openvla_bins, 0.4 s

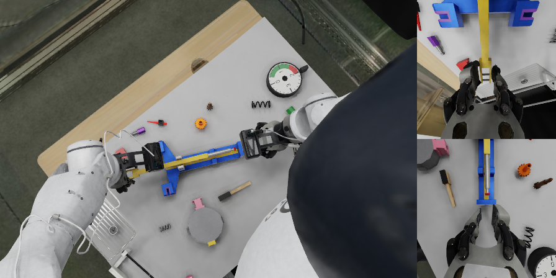R 109 20 1046, -65 29 70, -23 -96 17, 23. L -214 95 1022, 14 15 98, 23 96 -18, 25. Camera 1082, 0 -18 -98

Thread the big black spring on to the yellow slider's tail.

128 128 128 128 128 128 49 128 129 133 128 128 127 0
